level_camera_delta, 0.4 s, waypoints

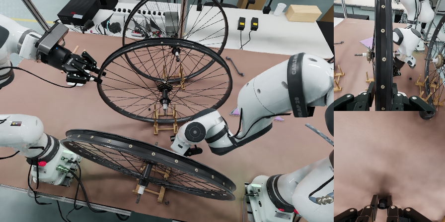R 78 821 297, -6 95 30, -98 0 -22, 19. L -243 434 385, 82 55 -15, -13 -8 -99, 31. Camera 839, 0 87 49, 100 0 0

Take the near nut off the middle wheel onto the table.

R503500498500500501525 L500500499500500500540
